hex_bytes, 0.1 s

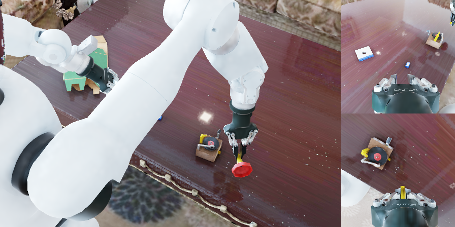R 197 985 625, 3 95 -31, 100 -1 9, 11. L -138 975 862, 67 74 0, 10 -8 -99, 30. Camera 1064, 0 78 63, 100 0 0

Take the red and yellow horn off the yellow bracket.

7DA84F8348077E87E8F4781F81784A7BF84D863B51
